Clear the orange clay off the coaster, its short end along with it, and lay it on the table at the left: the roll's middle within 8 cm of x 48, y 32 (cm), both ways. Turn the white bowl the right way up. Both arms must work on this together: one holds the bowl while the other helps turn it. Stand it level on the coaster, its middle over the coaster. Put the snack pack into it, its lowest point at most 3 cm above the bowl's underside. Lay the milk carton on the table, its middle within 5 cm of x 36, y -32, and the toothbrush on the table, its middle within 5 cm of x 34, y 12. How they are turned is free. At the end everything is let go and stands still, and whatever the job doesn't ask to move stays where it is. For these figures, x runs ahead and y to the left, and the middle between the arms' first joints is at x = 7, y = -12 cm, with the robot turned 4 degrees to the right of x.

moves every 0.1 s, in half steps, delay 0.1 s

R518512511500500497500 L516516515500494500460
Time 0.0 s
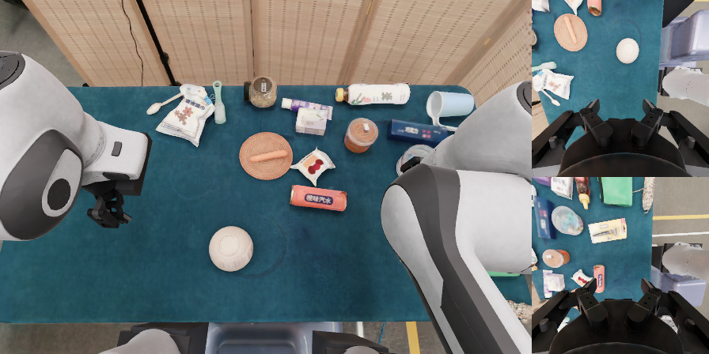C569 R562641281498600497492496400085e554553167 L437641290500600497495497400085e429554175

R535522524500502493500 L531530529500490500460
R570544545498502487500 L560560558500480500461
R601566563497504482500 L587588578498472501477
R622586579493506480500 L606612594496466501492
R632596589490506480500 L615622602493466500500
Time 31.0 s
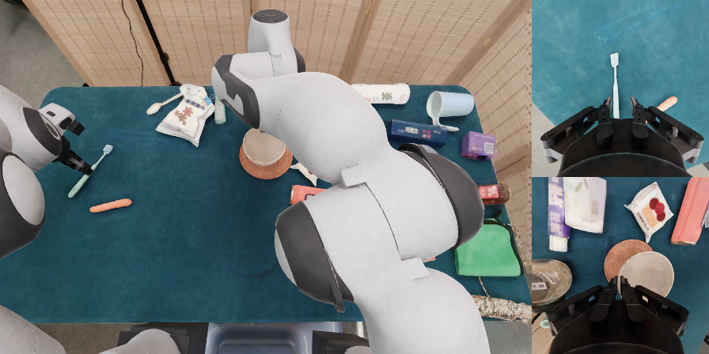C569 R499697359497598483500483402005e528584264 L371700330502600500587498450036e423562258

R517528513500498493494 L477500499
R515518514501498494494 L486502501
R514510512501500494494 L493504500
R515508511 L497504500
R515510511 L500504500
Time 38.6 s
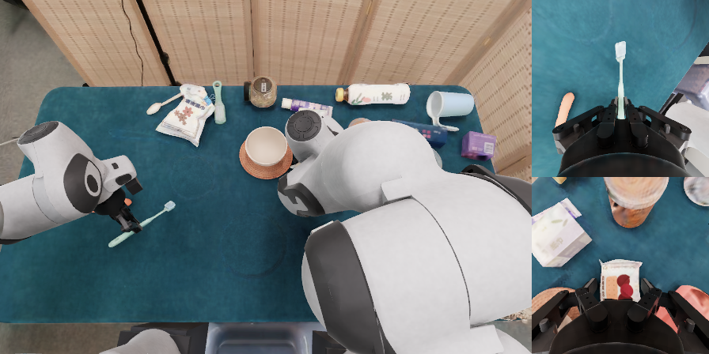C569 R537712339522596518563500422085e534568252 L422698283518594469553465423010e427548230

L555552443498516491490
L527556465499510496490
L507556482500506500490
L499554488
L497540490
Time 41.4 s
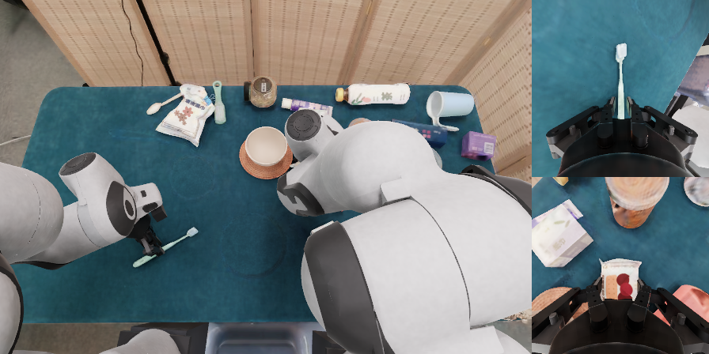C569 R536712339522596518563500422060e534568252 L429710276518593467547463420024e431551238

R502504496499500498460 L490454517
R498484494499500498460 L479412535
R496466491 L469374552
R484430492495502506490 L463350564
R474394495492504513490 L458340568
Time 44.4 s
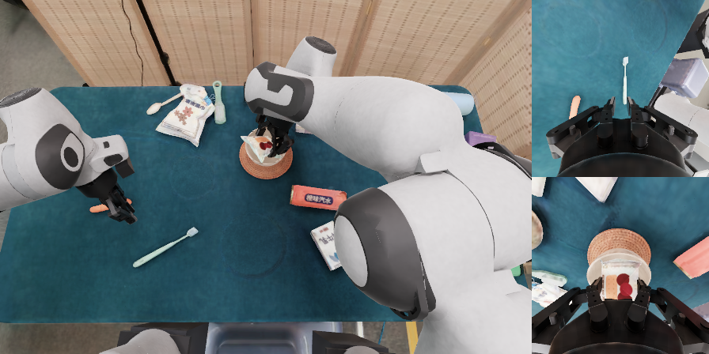C569 R499698347466592480550500413060e543575262 L420680291519593468547462420024e425547219

hold
R497504500
hold
hold
hold
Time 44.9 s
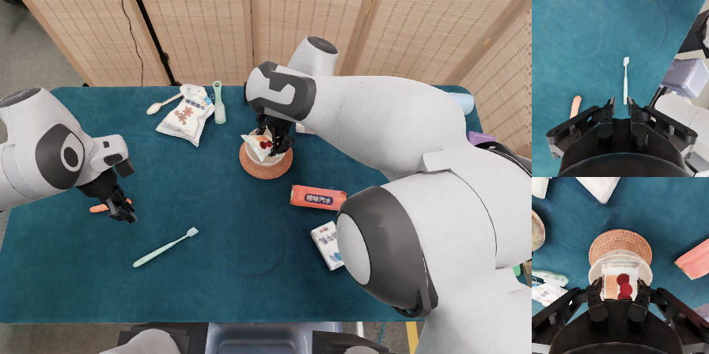C569 R499698347466592480550500413060e544575262 L420680291519593468547463420024e425547219

hold
hold
R502498499499500498518
R502498499499500498518
R502500499499500498518
R503500498499500498513
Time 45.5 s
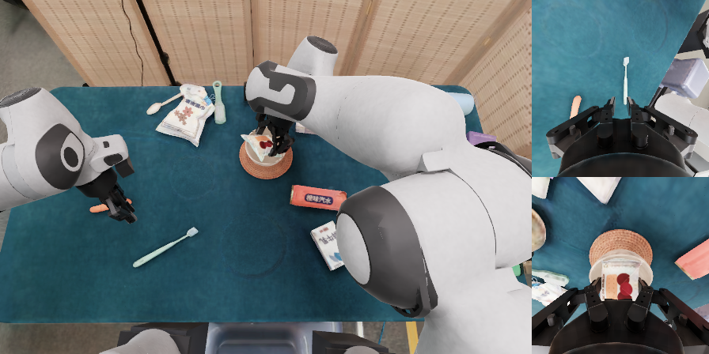C569 R499698347466592481550500413078e544575262 L420680291519593468547463420024e425547219

R508482501
R515464504
R523428511
R531396512
R529374513
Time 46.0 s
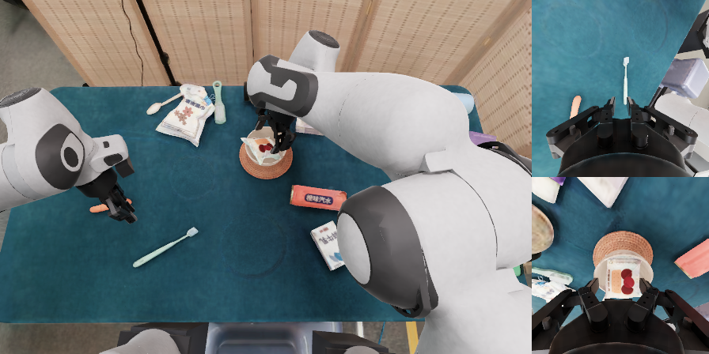C569 R500693350465592481550501414078e544574261 L420680291519593468547463420024e425547219

R523362511
R516382505
R512408499
R510448493
R511476487496502495500
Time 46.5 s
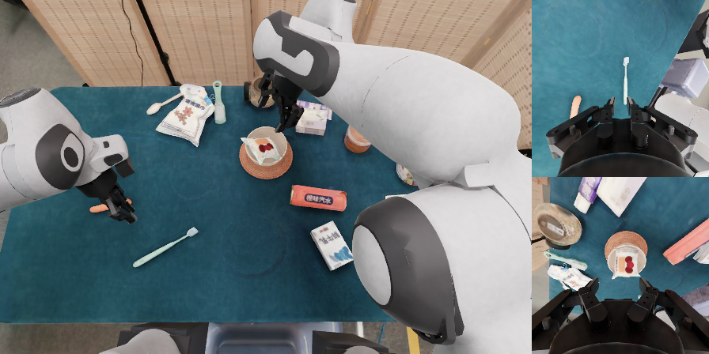C569 R501672354465592482551502414078e546569257 L420680291519593468547463420024e425547219

R511494485496502495500
R511496485495502496500
R511496485495502496500
R511496485495502496500
R509496488
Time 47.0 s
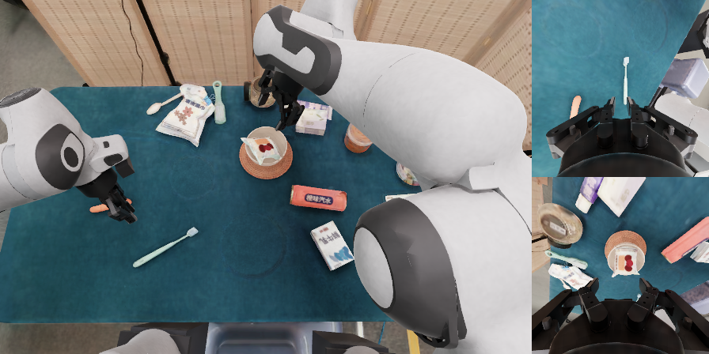C569 R502672353466592480551501414078e546569256 L420680291519593468547463420024e425547219

R506494491
R502494493
R501494494
R499494496
R499498496
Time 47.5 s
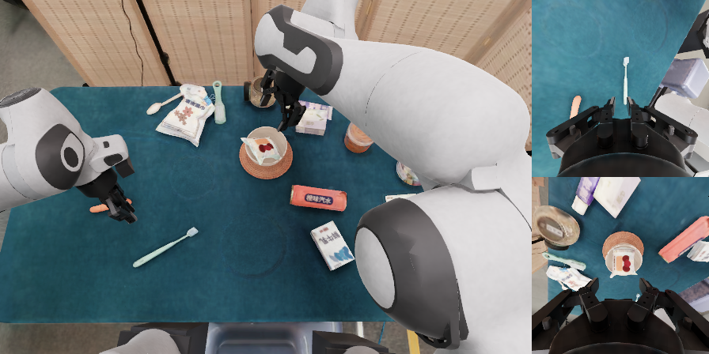C569 R503672353466592480550499414078e546569256 L420680291519593468547463420024e425547219

R499500496
hold
hold
hold
hold
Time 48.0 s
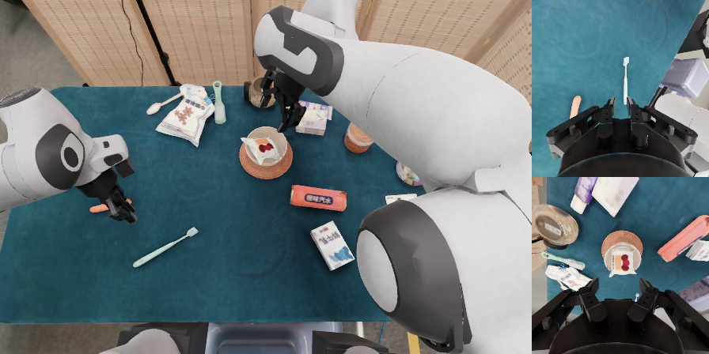C569 R503671352466592479551499414078e547568256 L420680291519593468547463420024e425547219

hold
hold
hold
hold
hold
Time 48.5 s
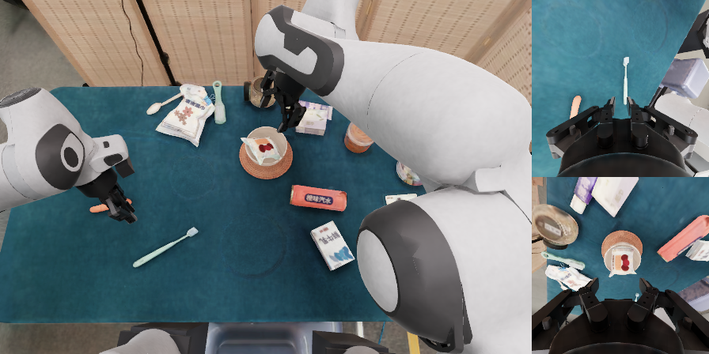C569 R503671352466592479550499414078e547568256 L420680291519593468547463420024e425547219

hold
hold
hold
hold
hold
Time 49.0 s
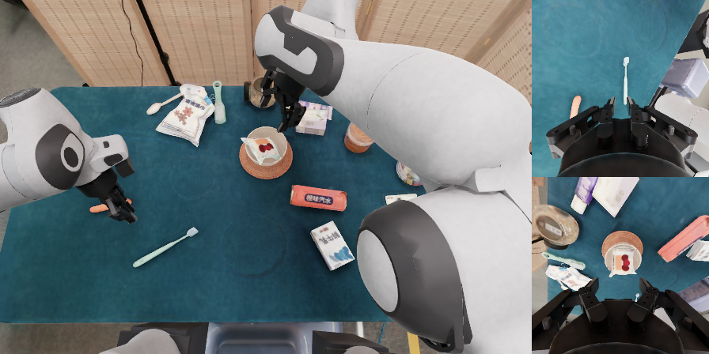C569 R503671352466592480550499414078e547568256 L420680291519593468547463420024e425547219

done
